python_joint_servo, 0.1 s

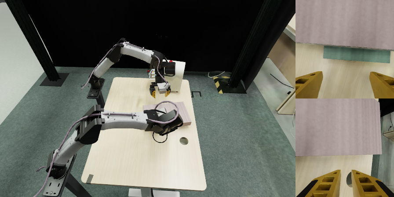R joints 18 136 115 -37 -27 -85, 528 -60 94, 31 58 -75, 85 19 50, 14. L joints -8 134 118 -66 26 63, 476 175 89, 8 -44 -89, -96 -28 5, 69. Camera 444 -575 836, -5 69 -72, 100 6 0
right.servo_j([0.311, 2.369, 2.015, -0.654, -0.463, -1.480])
right.gripper.move(0.014)
left.servo_j([-0.132, 2.333, 2.060, -1.149, 0.453, 1.105])
left.gripper.move(0.069)

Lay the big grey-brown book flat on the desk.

right.servo_j([0.311, 2.370, 2.015, -0.656, -0.463, -1.481])
left.servo_j([-0.152, 2.353, 2.098, -1.119, 0.488, 1.145])
left.gripper.move(0.070)
